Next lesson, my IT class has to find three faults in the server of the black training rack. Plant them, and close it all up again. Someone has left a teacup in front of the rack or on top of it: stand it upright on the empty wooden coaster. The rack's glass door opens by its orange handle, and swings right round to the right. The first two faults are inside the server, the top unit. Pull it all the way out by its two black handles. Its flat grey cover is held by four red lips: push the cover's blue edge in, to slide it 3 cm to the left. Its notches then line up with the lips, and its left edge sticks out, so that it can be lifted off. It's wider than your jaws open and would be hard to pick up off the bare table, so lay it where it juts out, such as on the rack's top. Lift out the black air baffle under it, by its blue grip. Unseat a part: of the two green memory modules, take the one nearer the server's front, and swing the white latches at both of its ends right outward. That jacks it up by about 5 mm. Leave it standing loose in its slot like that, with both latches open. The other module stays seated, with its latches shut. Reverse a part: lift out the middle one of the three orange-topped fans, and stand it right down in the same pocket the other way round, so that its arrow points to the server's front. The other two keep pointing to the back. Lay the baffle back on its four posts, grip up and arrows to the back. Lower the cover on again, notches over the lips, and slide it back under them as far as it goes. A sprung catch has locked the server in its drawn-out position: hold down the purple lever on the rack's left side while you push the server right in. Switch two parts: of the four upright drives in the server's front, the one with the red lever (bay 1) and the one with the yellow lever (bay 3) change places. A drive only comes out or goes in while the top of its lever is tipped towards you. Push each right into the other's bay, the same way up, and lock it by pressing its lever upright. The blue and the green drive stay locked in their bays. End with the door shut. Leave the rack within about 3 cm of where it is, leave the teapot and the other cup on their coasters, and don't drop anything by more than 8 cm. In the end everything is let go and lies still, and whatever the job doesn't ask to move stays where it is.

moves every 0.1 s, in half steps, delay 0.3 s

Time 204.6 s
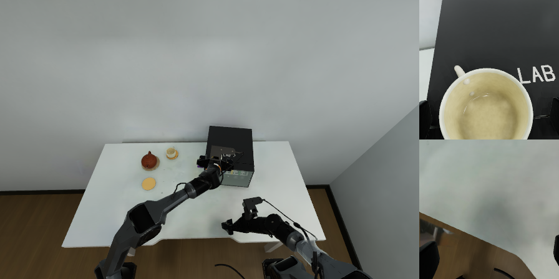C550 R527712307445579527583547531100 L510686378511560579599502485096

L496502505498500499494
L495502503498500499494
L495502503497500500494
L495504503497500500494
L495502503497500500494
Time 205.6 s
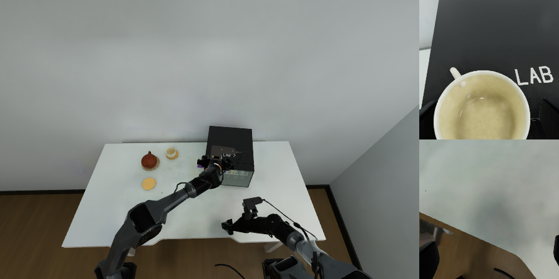C550 R527712307445579527583547531100 L511685378512560579599501484077

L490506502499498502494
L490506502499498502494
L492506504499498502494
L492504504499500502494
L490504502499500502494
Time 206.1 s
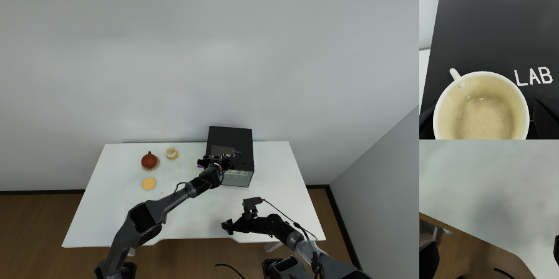C550 R527712307445579527583547531100 L510685378512560579599501484066

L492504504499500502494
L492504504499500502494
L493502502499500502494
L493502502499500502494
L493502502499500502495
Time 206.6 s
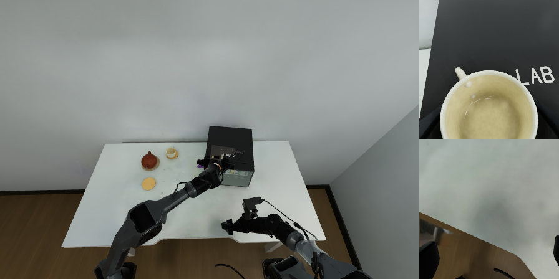C550 R527712307445579527583547531100 L510686378512560579599501484055

L493502502499500502495
L493502502499500502507
L493502502
L493502502
L496502499
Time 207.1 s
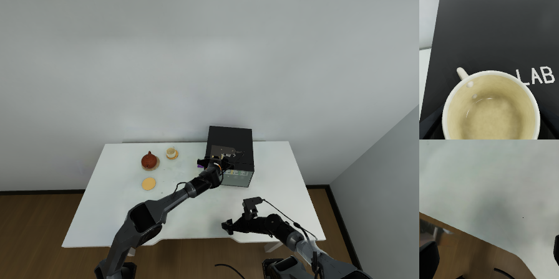C550 R527712307445579527583547531100 L510686378512560579599501484055

L497502500
L497502500
L497502500
hold
hold
L497502500
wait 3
L493484496
L488464496498502499500
L464458484497510497500
L445454473498518496500
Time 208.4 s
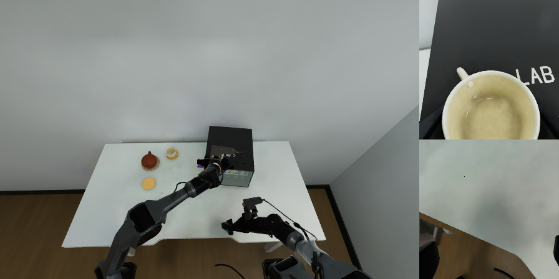C550 R527712307445579527583547531100 L510686378513561579599501483055

L440454469499520494500
L441460468502522491500
L440468466504522488500
L438472462504524485500
L462474474504518488500
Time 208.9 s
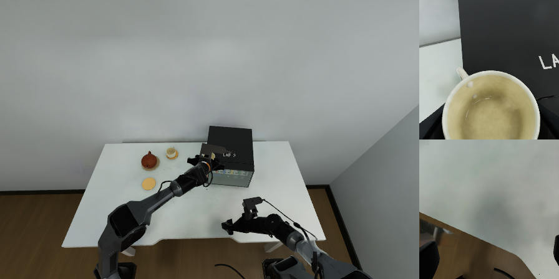C550 R527712307445579527583547531100 L498681373518565574597500476055

L463478475507514488500
L454484471511512486500
L442488463513512484500
L458486476510510488500
R481486510494494498500 L458490476510506488500
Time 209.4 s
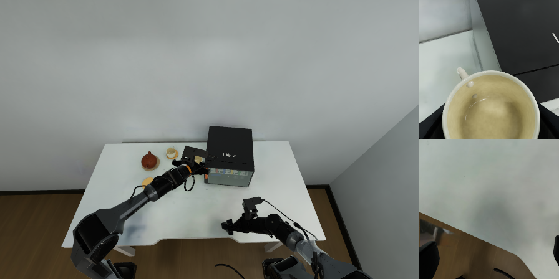C550 R527712307445579527583547531100 L485680366530563572594494466055

R462472521487488494500 L453498472513504487500
R448460530484484492500 L444504467516504487500
R458470520485486493500 L459500477513504490500
R465476521487490487500 L460504480512502492500
R465478523485492483500 L456512477513500493500
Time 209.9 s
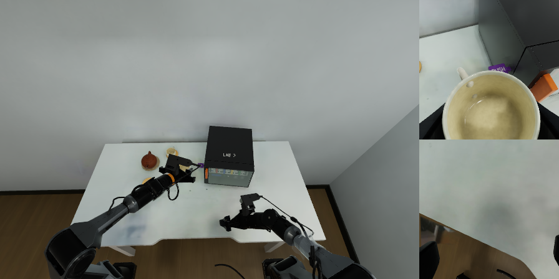C550 R522708311446581521583547531100 L472683359535558573593490464055

R463472532486494479500 L450522472513498493500
R474480525490496481500 L462514480512498494500
R479482529494500479500 L464518484511494496500
R478482536496504476500 L461522484511492499500
R476478545499506473500 L451532481510492500500
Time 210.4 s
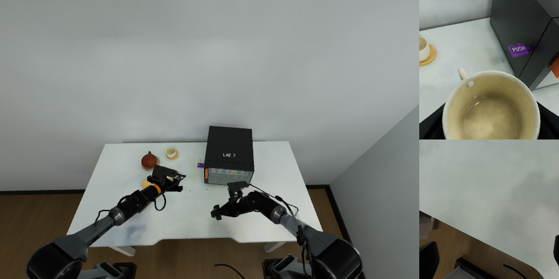C550 R515703317454588511586540532100 L459690353535555575593489465055

R484482536499506479500 L462522487510494500500
R487484535504508480500 L466526488507492501500
R486482540506512479500 L466532488507492504500
R484478549509516476500 L457544486506492505500
R488480540507512482500 L466534491505492504500
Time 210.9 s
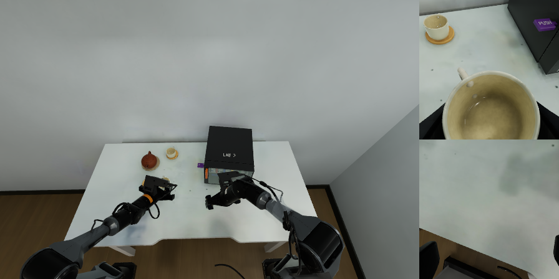C550 R511700325468594511592528528100 L450698348530555578595491470055

R490480538510514485500 L468542492501492506500
R486478540513516484500 L468548489498494509500
R482472547515518484500 L462562487496492512500
R487476538513516487500 L469548490498492509500
R485470544519520487500 L478534495499494507500
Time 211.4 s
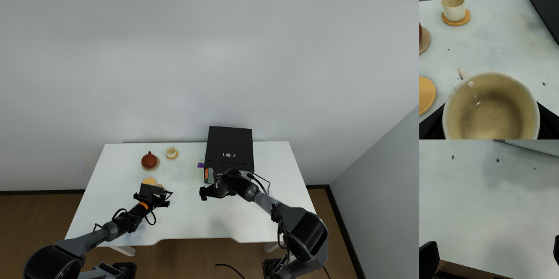C550 R507696334482596520597514520100 L442708344523558579597495475055

R481464549521524486500 L483524499502496504500
R483468543519522490500 L489514501
R487468538519520492500 L495506503
R488470534518520494500 L502498507
R486468533518518494500 L505496507
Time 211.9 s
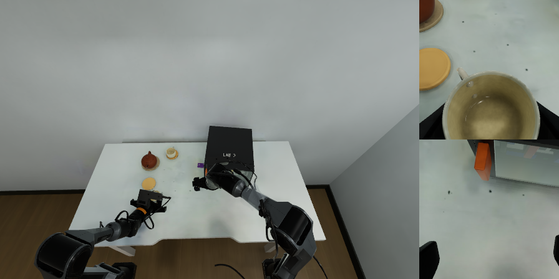C550 R503691343494594533600504506100 L436717341516562577598500480055

R487470528517516495500 L506496505
R495480516511510496500 L508496506
R496482512510508498500 L508496506
R496484512510508498500 L507496504
R494482513510508498500 L506496505
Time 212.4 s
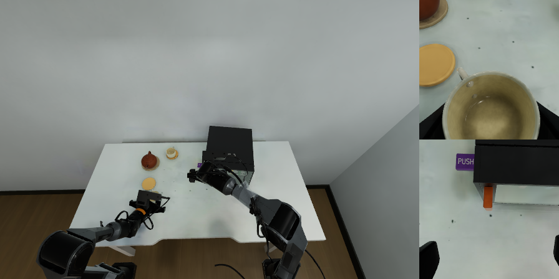C550 R500686349501590543600501496100 L435717342515562577598500481055

R494482513510508498500 L506494505
R494482513510508498500 L506494505
R494482513510508498500 L509496505
R497484510507506498500 L509496505
R499488504504504498500 L506496505
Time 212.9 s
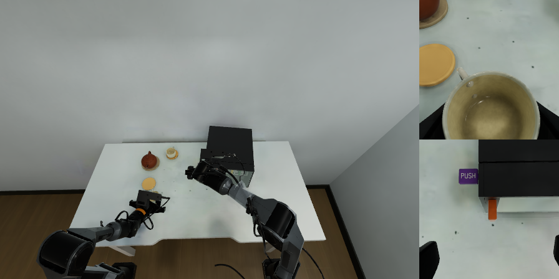C550 R499684352504588548600501491100 L435718342515562577598500481055

R502492501 L506496505
R500494500 L506494505
R500494500 L506496505
R500492500 L506496505
R500492500 L506494505
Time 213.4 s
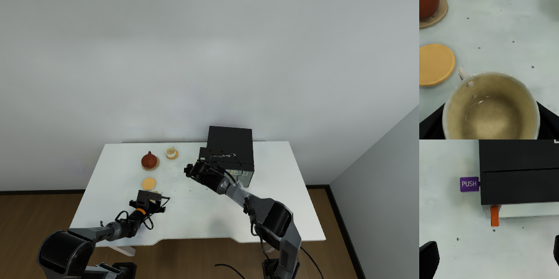C550 R498683353505587550599501488100 L435718342515562577598500481055

R500492500 L507496504
R500492500 L507496504
R500492500 L506496505
R500494500 L506496505
R502494501 L506494505
L509494505
L509496505
L490498531
L471502554
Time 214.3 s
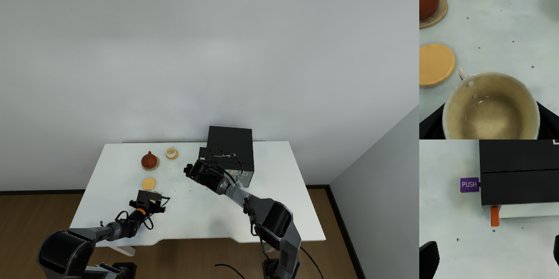C550 R498683353506586550599500488100 L435718342515562577598500481055

L472500560
L474498567
L472498573504504498500
L475498565
L471500567
L467506566
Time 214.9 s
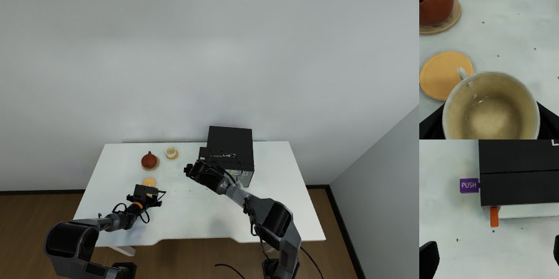C550 R498682353506586550599500488100 L428720352514562577598501481055

L473508558
L478514549
L484520541
L488522537
L495512532
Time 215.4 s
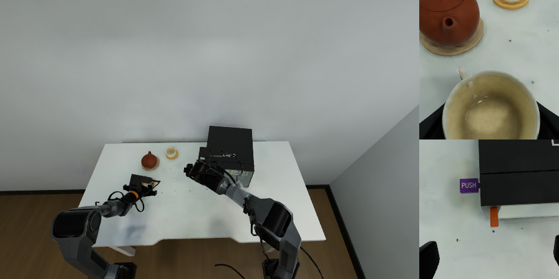C550 R498682353506586550599500488100 L420721364514562577598501481055

L502510523505502497500
L507510516507502498500
L510510513507504498500
L508510512507502498500
L508510512507502498500
